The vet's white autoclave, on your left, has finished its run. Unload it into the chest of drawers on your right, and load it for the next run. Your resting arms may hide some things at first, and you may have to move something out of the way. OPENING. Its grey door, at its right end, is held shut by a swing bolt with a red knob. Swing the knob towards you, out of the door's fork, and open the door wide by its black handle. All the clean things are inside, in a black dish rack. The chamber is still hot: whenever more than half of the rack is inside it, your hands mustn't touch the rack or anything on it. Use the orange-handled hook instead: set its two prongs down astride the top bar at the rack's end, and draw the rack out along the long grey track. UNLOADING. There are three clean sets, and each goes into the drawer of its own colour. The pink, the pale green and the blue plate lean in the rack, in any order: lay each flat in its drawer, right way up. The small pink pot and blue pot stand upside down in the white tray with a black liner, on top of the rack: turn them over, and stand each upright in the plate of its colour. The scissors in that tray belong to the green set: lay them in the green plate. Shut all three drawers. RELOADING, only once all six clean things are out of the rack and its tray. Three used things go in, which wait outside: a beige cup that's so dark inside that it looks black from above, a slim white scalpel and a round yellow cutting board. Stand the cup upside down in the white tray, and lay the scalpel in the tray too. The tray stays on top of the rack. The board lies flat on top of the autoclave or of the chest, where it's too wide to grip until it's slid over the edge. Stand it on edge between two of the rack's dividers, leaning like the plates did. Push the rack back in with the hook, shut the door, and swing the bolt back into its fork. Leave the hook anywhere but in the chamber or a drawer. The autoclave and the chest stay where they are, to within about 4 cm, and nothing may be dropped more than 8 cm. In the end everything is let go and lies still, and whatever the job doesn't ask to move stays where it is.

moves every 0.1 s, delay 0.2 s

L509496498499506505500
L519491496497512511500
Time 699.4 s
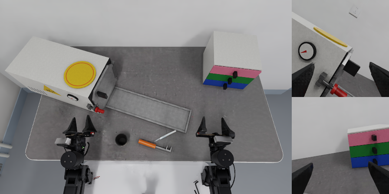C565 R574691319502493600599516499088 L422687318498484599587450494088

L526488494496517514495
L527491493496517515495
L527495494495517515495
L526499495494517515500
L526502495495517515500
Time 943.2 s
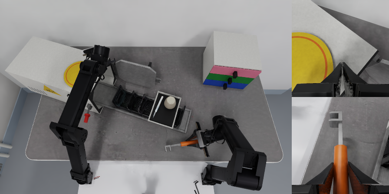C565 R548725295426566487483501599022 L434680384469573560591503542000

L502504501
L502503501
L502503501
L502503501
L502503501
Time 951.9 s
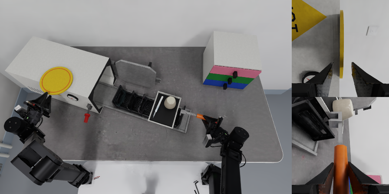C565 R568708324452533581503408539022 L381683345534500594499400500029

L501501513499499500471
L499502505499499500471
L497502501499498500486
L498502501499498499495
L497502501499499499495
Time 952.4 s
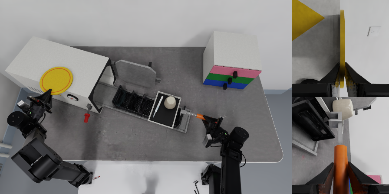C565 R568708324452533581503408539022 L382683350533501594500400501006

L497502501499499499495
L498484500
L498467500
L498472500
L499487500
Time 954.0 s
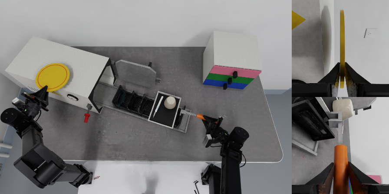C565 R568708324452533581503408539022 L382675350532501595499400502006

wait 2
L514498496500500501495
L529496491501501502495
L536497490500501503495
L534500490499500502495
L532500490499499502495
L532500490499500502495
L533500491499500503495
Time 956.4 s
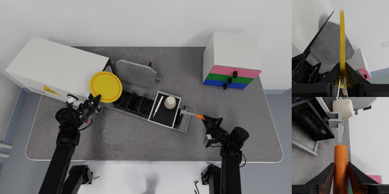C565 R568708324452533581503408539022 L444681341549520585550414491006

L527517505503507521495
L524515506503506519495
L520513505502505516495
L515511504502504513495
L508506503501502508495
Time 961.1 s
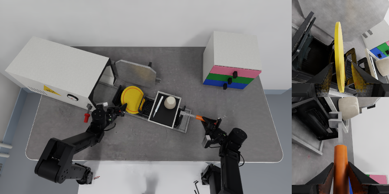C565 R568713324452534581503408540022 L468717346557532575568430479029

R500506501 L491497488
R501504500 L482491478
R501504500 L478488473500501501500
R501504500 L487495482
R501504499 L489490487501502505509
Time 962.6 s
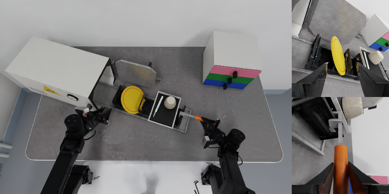C565 R568716325451532581502407537022 L449694330553536577580448470049

R500502499 L490483490503503508500
R500502499 L488485489503503509511
R500503499 L482479487504503512511
R500503499 L481473486506504513505
R500502499 L481477484506505514511
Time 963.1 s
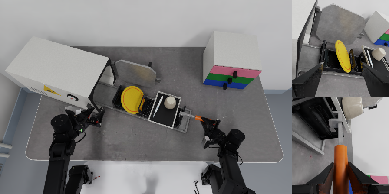C565 R568716325451532581502407538022 L441683326549539578586463465064

R500502499 L482480483506505513511
R500502500 L485482485505505512506
L493489490503504508500
L494492491503503506511
L492492491503503506511
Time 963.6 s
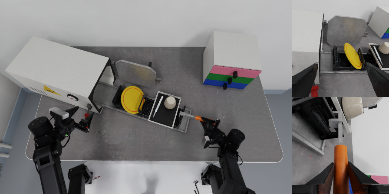C565 R568716325451532581503407538022 L432672320544540580590484459077

L494490492503503506506
L496492493502503505500
L497494494502503504500
L497495495502502503500
L498495495502502502500
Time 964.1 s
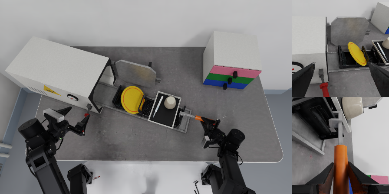C565 R568716325451532581503407538022 L428668317542541581590494457087

L498494495502502502500
L498494495501502502500
L500496496
L502498497
L503499498
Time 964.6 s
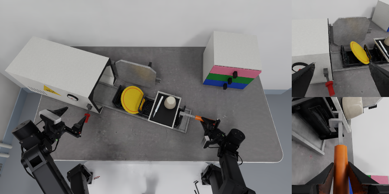C565 R568716325451532581503407538022 L425666315540542581590499456087

L502498498
L502498499
L503499499
L502499499
hold
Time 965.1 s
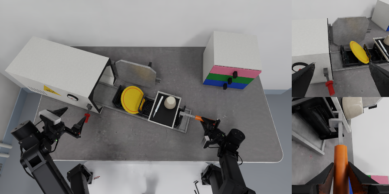C565 R568716325451532581503407538022 L425665315541542581590499455087

hold
hold
hold
R495501501
R489501503500501500490
R482501505
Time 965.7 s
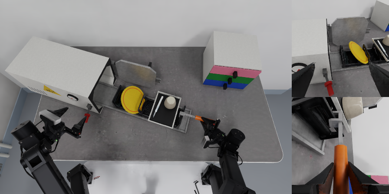C565 R568716325452532582503407538022 L426665315542541581589499455087

R476501505500500501490
R469501506
R463501507499498502490
R460500507499498502490
R459499506500498502490
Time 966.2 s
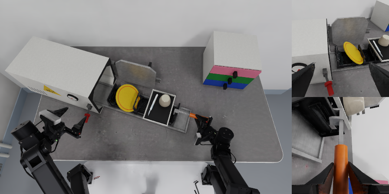C565 R560716329457532584502407537022 L426665315542541581589499455087

R459499507500497503490
R459499507500496503490
R458498507500496503490
R457498507500495502490
R457498506501495502490
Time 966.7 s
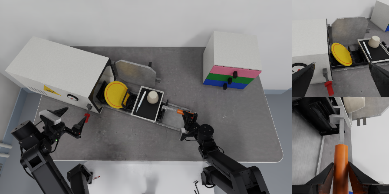C565 R544717334460532586503407536022 L426665315542541581589499455087

R456498506501495502490
R456498506501495502490
R455498506501494502490
R455498506501494502490
R455498506501494502490
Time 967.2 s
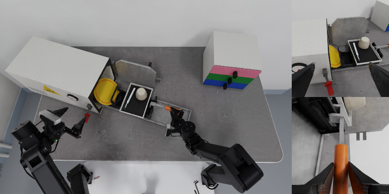C565 R528717340463531588502406534022 L426665315542541581589499455087

R454499506501493502490
R454499506501493502490
R454498505501493502490
R454498506501493502490
R453499506501492502490
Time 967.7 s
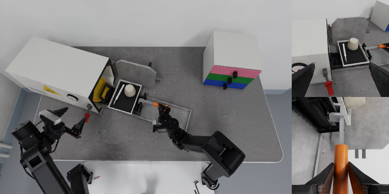C565 R512717345465529589502405531022 L426665315542541581589499455087

R453499506501492502490
R453499506501492502490
R453499506501491501490
R453499506501491501490
R453499505501492501490
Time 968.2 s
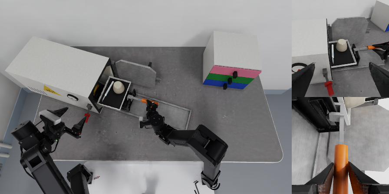C565 R496717350466527590500404528022 L426665315542541581589499455087

R453499505501492502490
R453500506500492502490
R453500506500492502490
R453500505499492502490
R453500505499492502490
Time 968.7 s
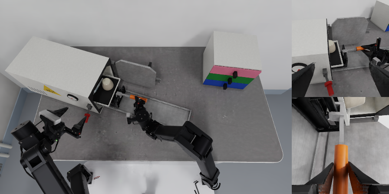C565 R480717356466525591498403526022 L426665315542541581589499455087

R453500506499492503490
R453501505499492503490
R454501505499492503490
R458501504499492502490
R462501502499492502490
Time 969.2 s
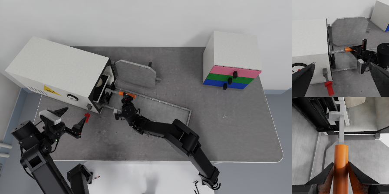C565 R464717361466525591498403526022 L426665315542541581589499455087

R467501501499492503490
R468501500499492503490
R478499497499492503490
R488496493499492503490
R490487493499492503490
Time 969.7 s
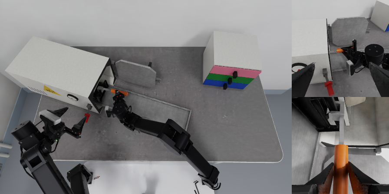C565 R454717365466525591497403526022 L426665315542541581589499455087

R490478495499494503490
R490471498500495504490
R490464500501496505490
R491468502503497507490
R491474502503497508490
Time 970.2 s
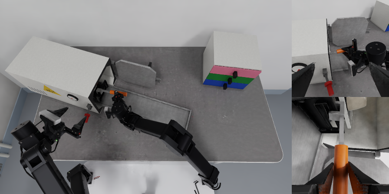C565 R453714362463530588492405529022 L426665315542541581589499455087

R492482502503497508490
R492482502503497508490
R491481502503497508490
R491480503503497509490
R493483502502498507490
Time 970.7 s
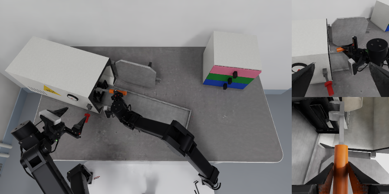C565 R453712362463530588491405529022 L426665315542541581589499455087

R497490502501499505490
R499495501
hold
hold
hold
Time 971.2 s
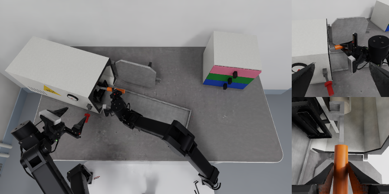C565 R451707363459526588497404527022 L426665315542541581589499455087

R514500495
R528501490
R535500489499501501490
R523499493
R519504487493500502490
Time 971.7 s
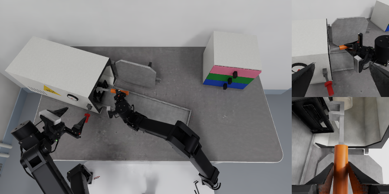C565 R458708360459527587497404528022 L426665315542541581589499455087

R522510479486499503490
R517510484487500502490
R515512484485500503490
R517517479481500503490
R520518475478500503490
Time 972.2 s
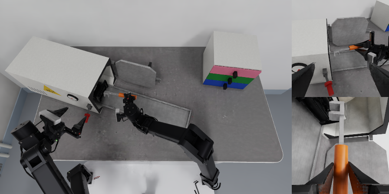C565 R468708353458536583502409541022 L426665315542541581589499455087

R520517475477500504490
R520519474477500504490
R520519474477500504490
R520518473477499503490
R520517473477499503490
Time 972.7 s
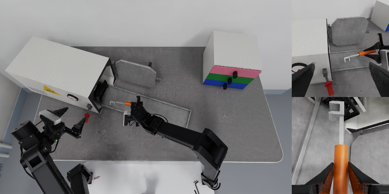C565 R477714343454558567508427568022 L426665315542541581589499455087

R520517472477500503490
R520517471476500504490
R520517471476499504490
R520516471477499504490
R520516470477499504490
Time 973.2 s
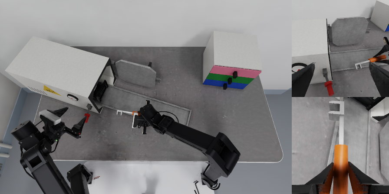C565 R486720331450575544513457589022 L426665315542541581589499455087

R519515470477499504490
R519515470477498504490
R518515471478498504490
R512511479484498502490
R505514487491498501490
